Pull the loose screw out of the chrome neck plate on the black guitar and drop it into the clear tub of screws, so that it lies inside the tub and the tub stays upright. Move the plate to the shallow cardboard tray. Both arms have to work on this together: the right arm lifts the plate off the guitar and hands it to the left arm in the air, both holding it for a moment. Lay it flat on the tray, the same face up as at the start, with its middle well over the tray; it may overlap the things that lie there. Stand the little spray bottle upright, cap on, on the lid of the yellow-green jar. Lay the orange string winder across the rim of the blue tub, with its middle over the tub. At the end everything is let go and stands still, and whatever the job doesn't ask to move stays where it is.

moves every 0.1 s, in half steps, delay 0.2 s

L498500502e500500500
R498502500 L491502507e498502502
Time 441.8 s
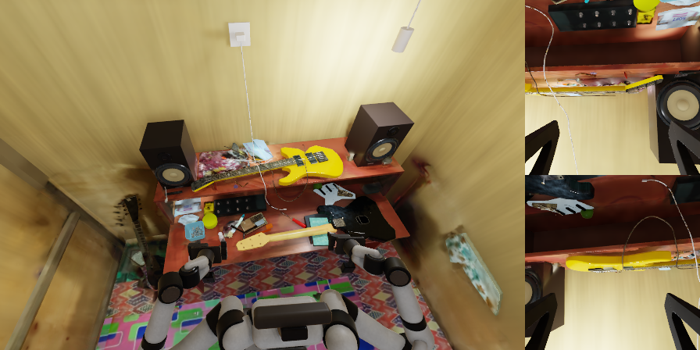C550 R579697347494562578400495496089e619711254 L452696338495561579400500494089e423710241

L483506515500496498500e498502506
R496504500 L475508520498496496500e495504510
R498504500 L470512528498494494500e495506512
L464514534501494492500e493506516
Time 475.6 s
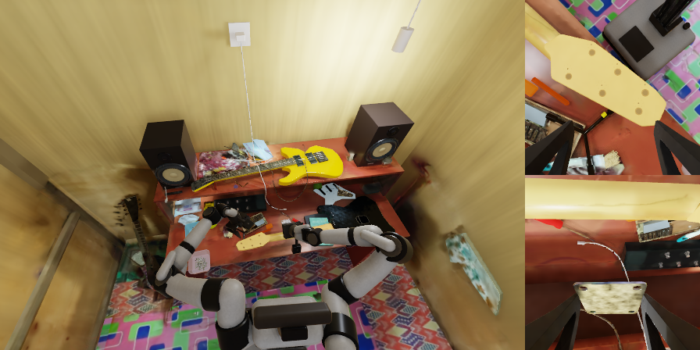C550 R531751380476578558404492471050e603657317 L481748370535589472441499419065e423692302

R431494477506462496490e493522514 L549472520500512500500
R463500485502478498490 L525488512498506502500e520470525
R469502488502482498490 L523486512500506502500e520458524
R459496485504476498490e493516510 L525478516504506500500
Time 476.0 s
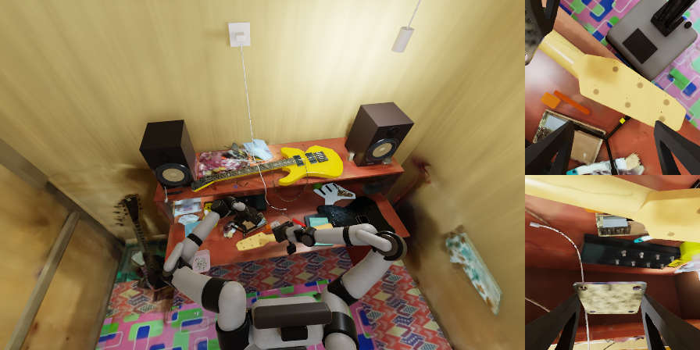C550 R519749376465576555413496450050e602659319 L490743374534589470436499424065e428690308

R455496483504474498490e495522510 L533472520504506498500
R479504488498488498490 L524486508
R482502493498490498490 L514492505500504500500e515468513
R475500490500486498490e496514506 L510492507e517460513
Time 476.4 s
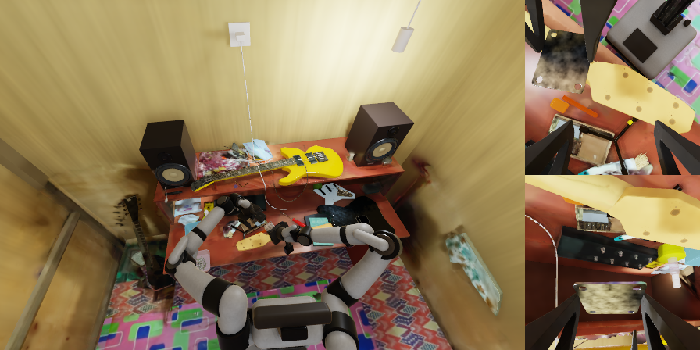C550 R513748374459575552421499439050e600662321 L495739376533590471433501426065e431685312

R475500490502486498490e500518506 L513484513504504500500
R483504491500490500490 L517482511502506498500
R488502493500492500490 L514492505
R484498493500490500490 L510494503e515472509
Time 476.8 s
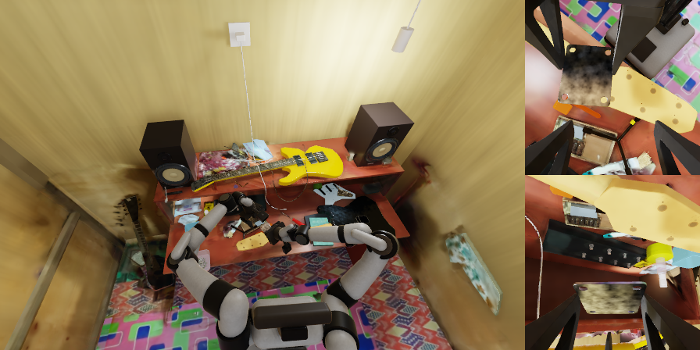C550 R509747373455574550426500433050e600663322 L497738377532590470432500427065e434681314

R483500491500490498490 L510492505e516466507
R482500493502490498490 L511488511504504500500
R488502493500494498490e500510504 L509488509
R494502496e504512500 L506496502
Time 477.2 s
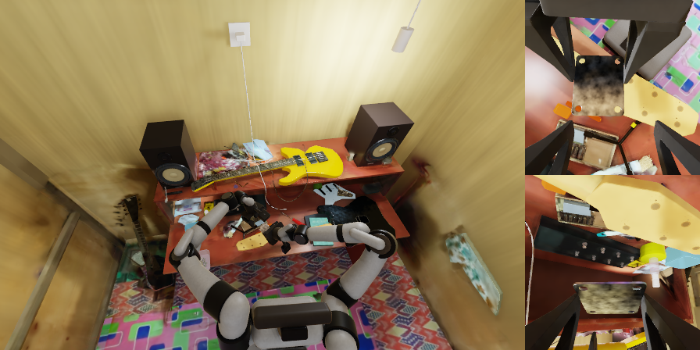C550 R506746372453573549429501429050e599663323 L498737378531590469431499428065e436678315

R500504496
hold
hold
hold
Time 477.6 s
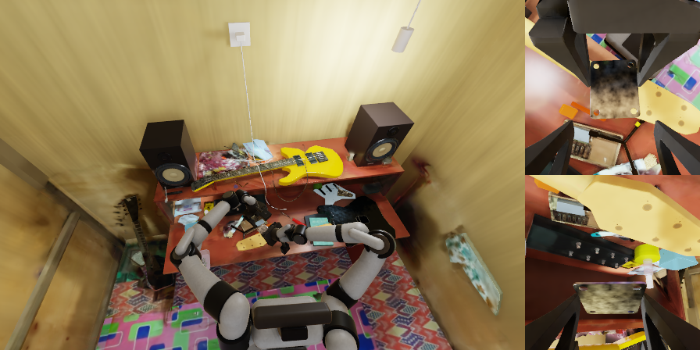C550 R505747371452574547431501428050e599664323 L499737378531590469430499429065e437678316

hold
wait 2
L504514496500496498500
L506526494
L509530489500496500500
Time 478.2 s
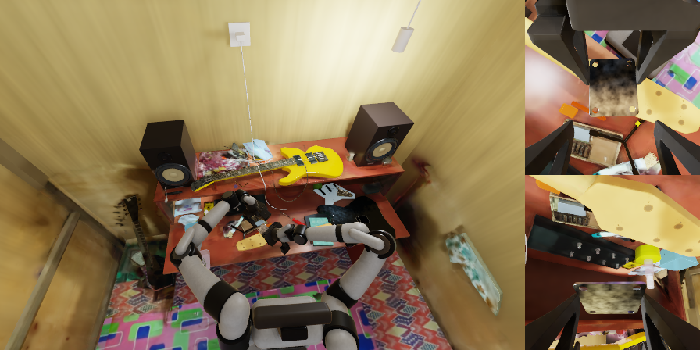C550 R505747371452574547430501428050e599664323 L499737378532590470430501428065e437678316

L507530488e502492498
L507524490e506490500
L504512496
L510506499
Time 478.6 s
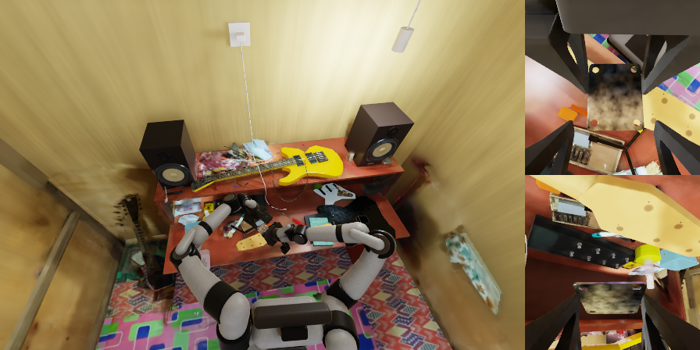C550 R505747371452574547430501428050e599665323 L500743376531590470432499427065e437678315

L510512495
L509518493
L506514494
L504510494e506492502
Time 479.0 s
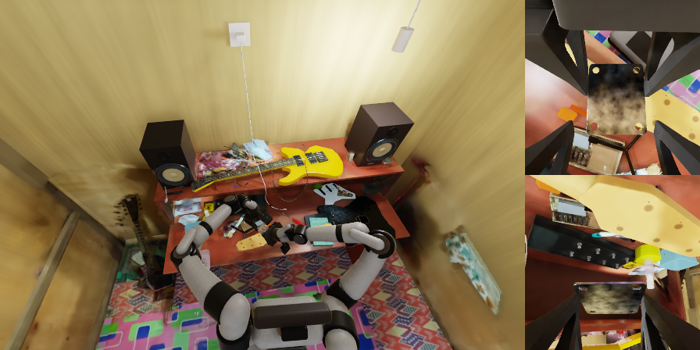C550 R505747371452574547430501428050e599665323 L501744376532590471432501427065e437677316

L502508494e504490500
hold
L504496502
L504498500
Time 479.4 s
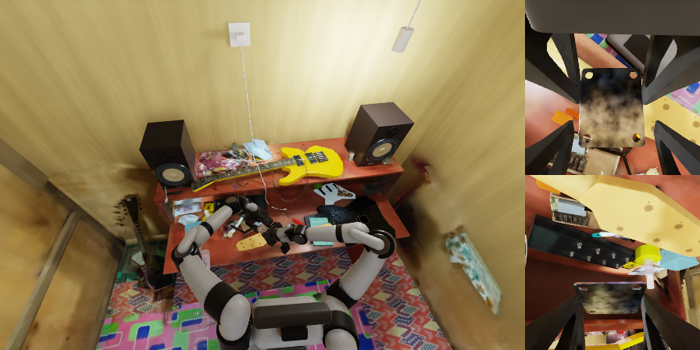C550 R505747371452574547430501428050e599665323 L501746375531590470432500427065e438677316

hold
hold
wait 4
L500500500500498500460
L500500500500498500460
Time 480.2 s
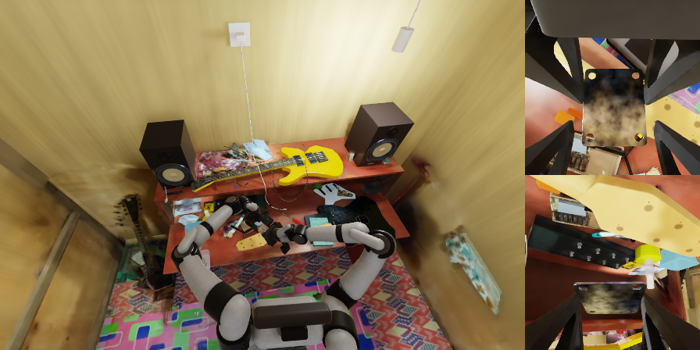C550 R505747371452574547430501428050e599665323 L502746375532590471432500427065e438677316

L498500500500500500460
L498500502500500500460
L498500500500500500460
L500500500500500500460
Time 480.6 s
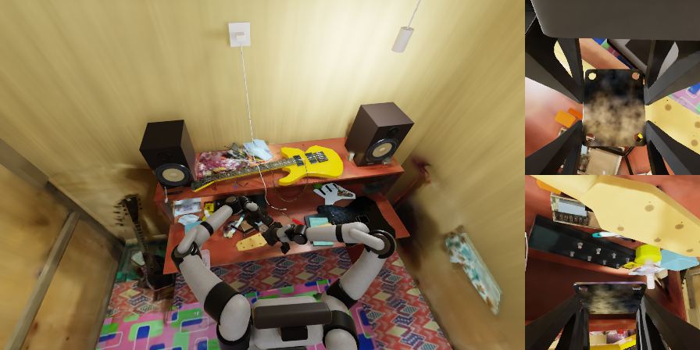C550 R505747372453574547430501428050e599665323 L502746375532590471432501427050e438677316

hold
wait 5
R498500500500500500515
R498500500500500500515
R498500500500500500514
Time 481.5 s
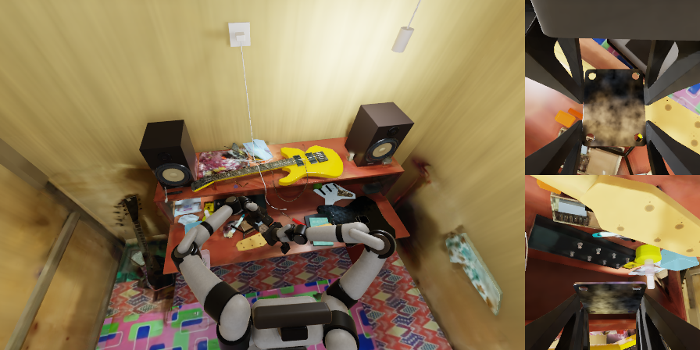C550 R505747372453574547430501428050e599665323 L502746375532590471432501427050e438677316

hold
hold
hold
hold
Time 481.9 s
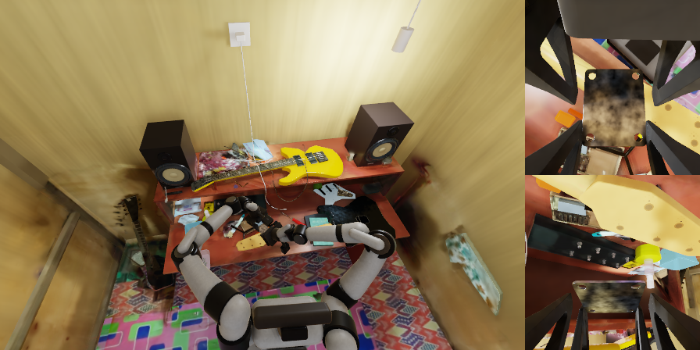C550 R505747372452574548430501428063e600664322 L502746375532590471432501427050e438677316

R513482489
R526464476
R536450472 L483514515500486500490
R542446479 L468528530502470500490
R551454484500506500500e564528440 L455538539502462498490
R559462488500510500500e573562435 L449544536502462498490
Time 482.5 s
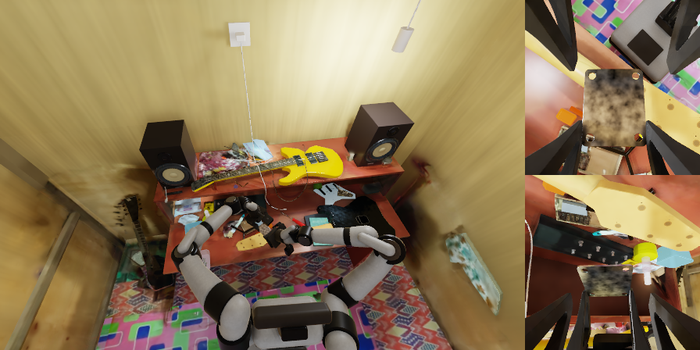C550 R511739366453574547430502428063e607665315 L500747378535590475439502421050e437677315

R564472497500512502500 L453544537500460498490
R567484495496512502500 L457542537500460498490
R566484499498514500500 L457540537502462498490
R568484501500514500500 L457542537502462498490
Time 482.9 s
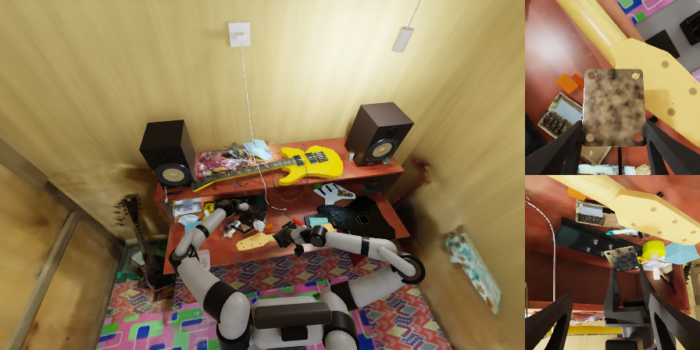C550 R523733365456575549426501433063e618673303 L491755387542590487462504407050e435680314

R568488499498514500500 L457544537502462498490
R568486499498514500500 L459546535502462498490
R566484501498512498500 L466548530500462498490
R566482501498512500500 L470548530500462498490
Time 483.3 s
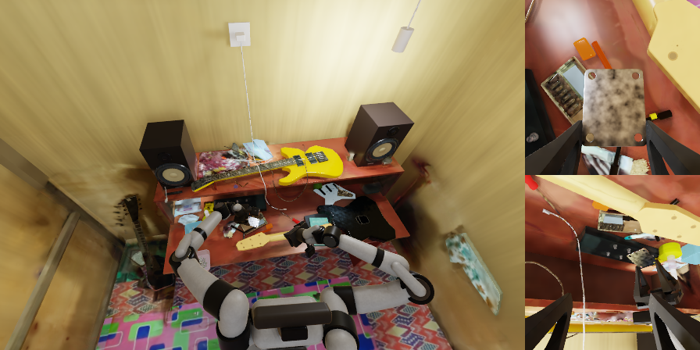C550 R537731365462577552420501440063e624684292 L482763395544590501488507401050e435684314

R568480505500514500500 L476552526502462498490
R570478507500514500500 L480556525502462496490
R568480505500514498500 L485564519502464496490
R568478503500514498500 L487568517502464498490
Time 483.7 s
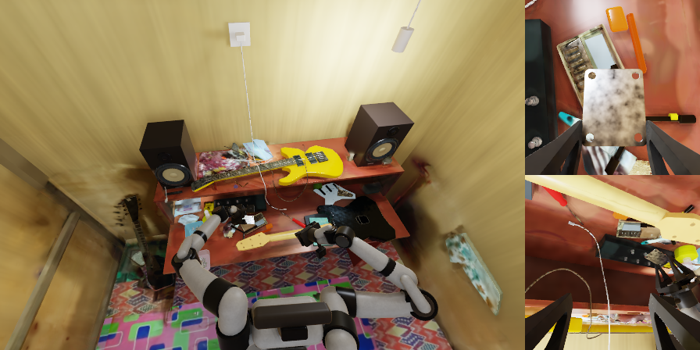C550 R550729364467578552416500446063e627691284 L476772401543589515516509402050e435690314

R540486503502508500500 L495566512500468498490e510554501
R514492503 L499556508500474498490e510550501
L498548504500480500490
L502530500498490500490
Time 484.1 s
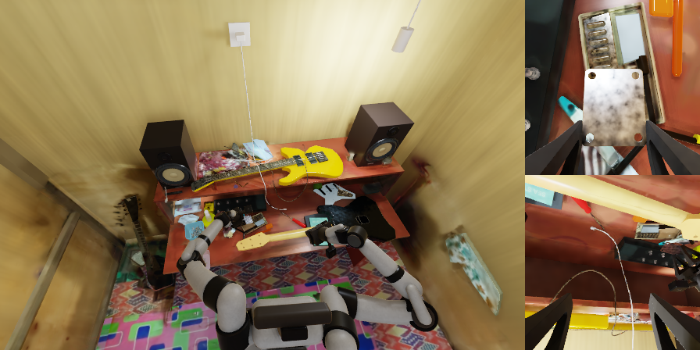C550 R559726365471579554413501452063e627696279 L474784405540588526538510408050e437698315

L500522502500494500490
L498522502
L500522502
L500524498500498500490
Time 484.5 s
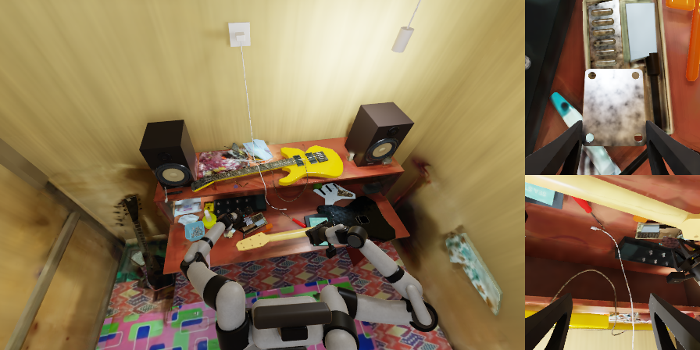C550 R559726364471579554413501451063e627696279 L474788405538588528543510410050e439702315

L502518500
L502516502
L500518502
L500516502500498500490
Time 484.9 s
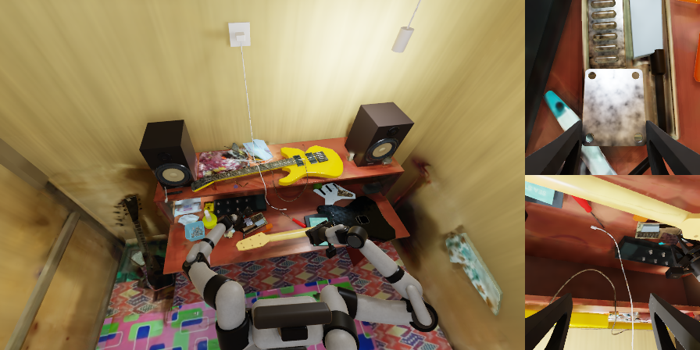C550 R559726364471579555413501451063e627696279 L474792405538588528544510411050e440704315

L502510500
L502504500
hold
hold
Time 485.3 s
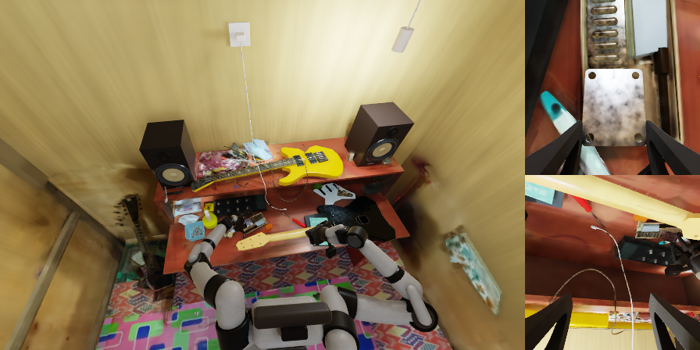C550 R559726364471578555413501451063e627696279 L474794405538588529545509411050e441705316

hold
L498502500500500500514
L498502500500500500509
L498502500500500500508
hold
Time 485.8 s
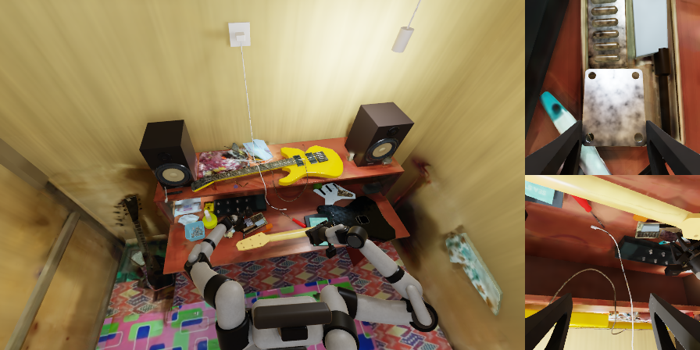C550 R559726364471578555413501451063e627696279 L474794406538588529545509411058e441705316

hold
hold
L499476492
L493452483
L516460477494502502500
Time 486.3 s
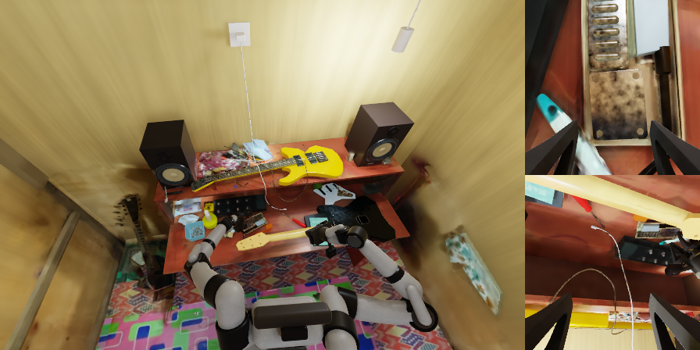C550 R559726364471578555413501451063e627696279 L474793405539588529545509411058e440704315

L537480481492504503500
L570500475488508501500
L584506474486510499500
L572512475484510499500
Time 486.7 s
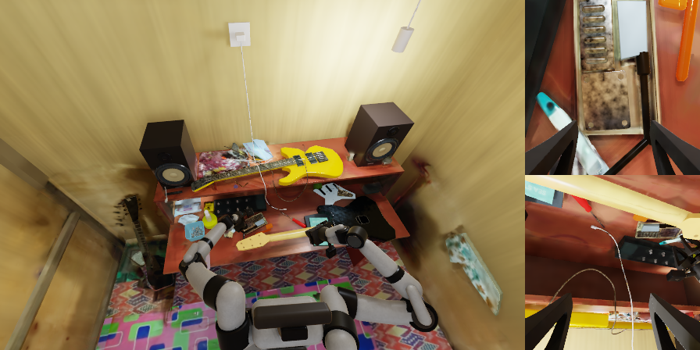C550 R559726364471578555413501451063e627696279 L479789401537590524543506410058e439701315

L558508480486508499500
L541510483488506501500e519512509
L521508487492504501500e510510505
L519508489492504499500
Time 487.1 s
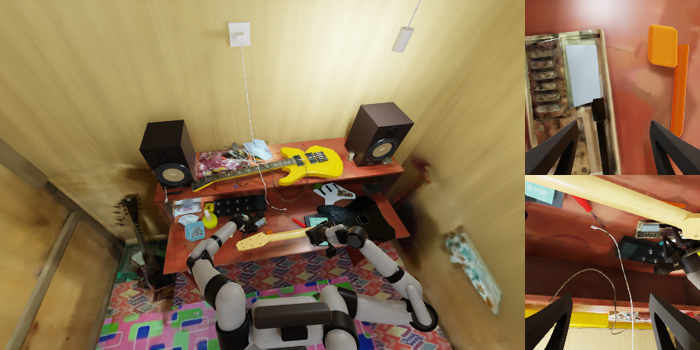C550 R559726364471578555413501451063e627696279 L492791397539591514538498407058e444703318

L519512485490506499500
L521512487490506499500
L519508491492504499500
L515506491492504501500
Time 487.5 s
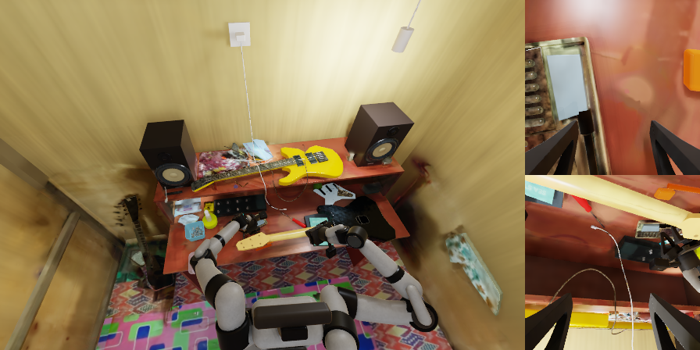C550 R559726364471578555413501451063e627696279 L495792396540591509535494407058e446704320

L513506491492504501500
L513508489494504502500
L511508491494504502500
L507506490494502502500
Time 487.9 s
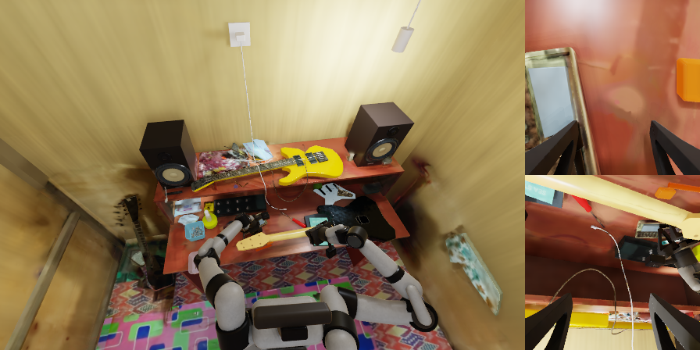C550 R559726364471578555413501451063e627696279 L498794395540592505534490406058e449705321

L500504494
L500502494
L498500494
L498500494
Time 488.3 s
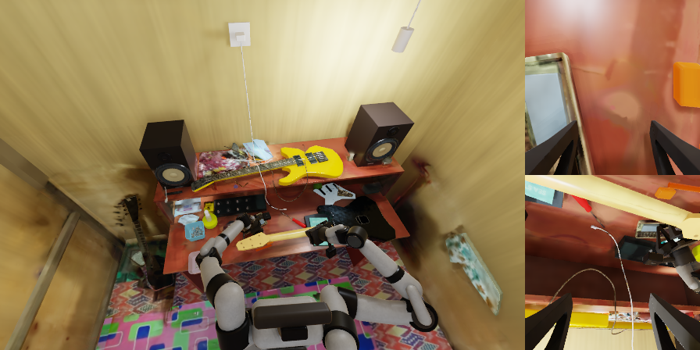C550 R559726364471578555413501451063e627696279 L499795394539592503533489406058e450705322

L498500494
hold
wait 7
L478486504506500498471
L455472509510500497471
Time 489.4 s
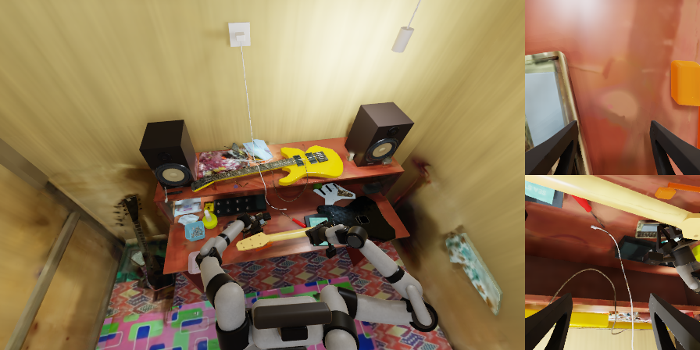C550 R559726364471578555413501451063e627696279 L499794394539592502533488406058e449704321

L435464515514498495484
L429462517516496495500
L433464511518496495500
L431462511520496495500
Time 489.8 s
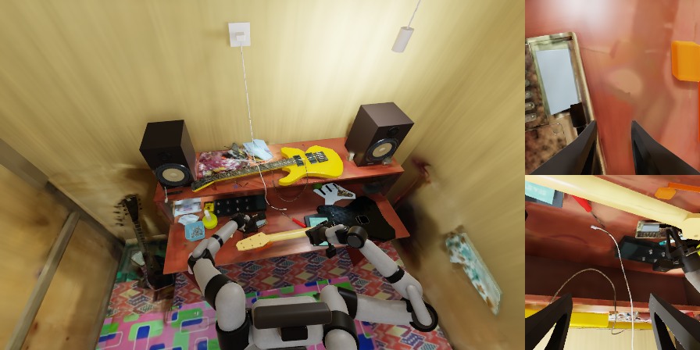C550 R559726364471578555413501451063e627696279 L490789394542590507532493405029e441701317

L428470501520496495500
L424476493521494493500
L427488479521494493500e444494440
L430498469521496493500e448496436
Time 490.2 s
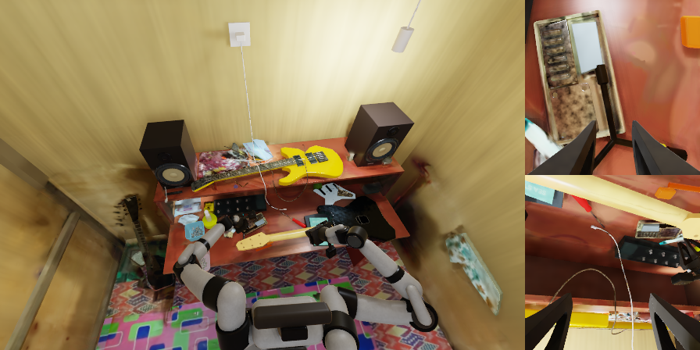C550 R559726364471578555413501451063e627696279 L477782394546587520533505406029e431697309

L435508459520496495500
L435510455520496495500
L446508448523496494500
L452514440523496492500
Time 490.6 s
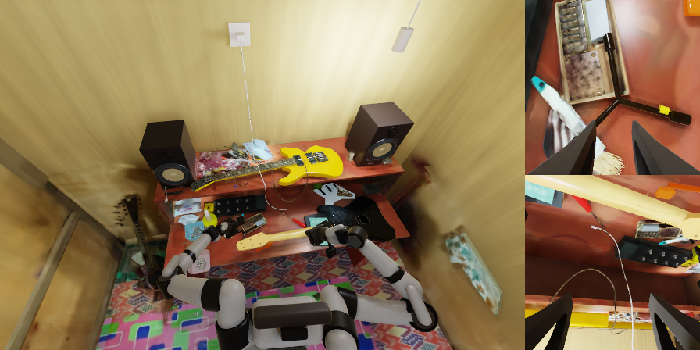C550 R559726364471578555413501451063e627696279 L465781388549580534535517408029e422695297

L471518434523496490500
L483518431525496492500
L505520430525498492500
L517520433523498492500
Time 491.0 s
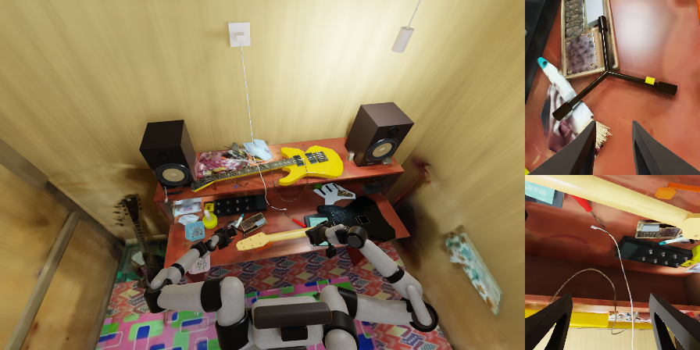C550 R559726364471578555413501451063e627696279 L459782376553570548538531413029e417693288

L526522438519498493500
L530524440516498495500
L536524444514498495500
L538526445512498495500
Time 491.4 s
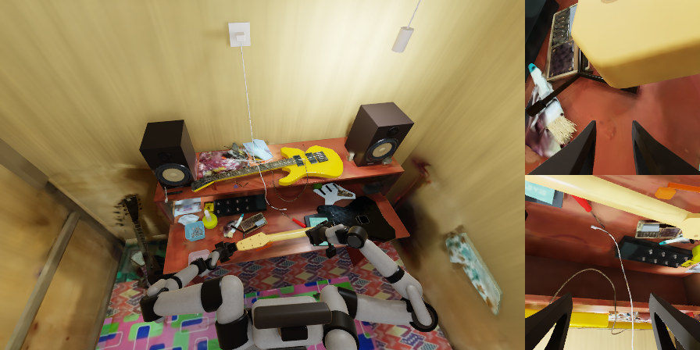C550 R559726364471578555413501451063e627696279 L464786364556560558541541418029e416694282

L543526453510498495500
L545526463508500495500e501540482
L533516480506500496500e501534484
L526514496
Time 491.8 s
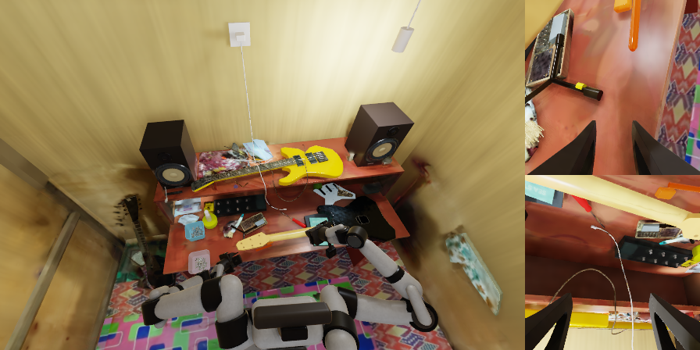C550 R559726364471578555413501451063e627696279 L472791354557554562542545421029e416699280

L526514506
L531508512
L521502510
L514504507
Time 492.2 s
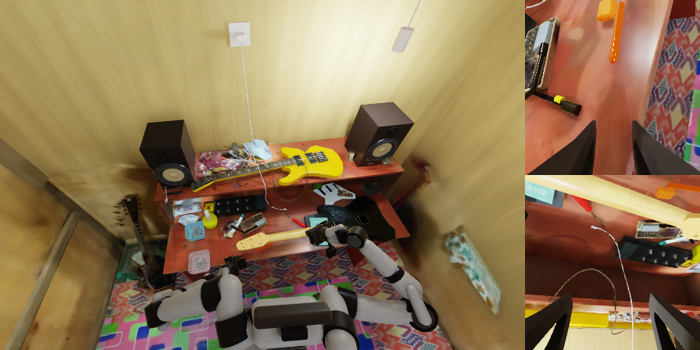C550 R559726364471578555413501451063e627696279 L478794354557554562542545422029e417704279

L513504509e503524490
L515504511e503526488
L516508503
L512512499
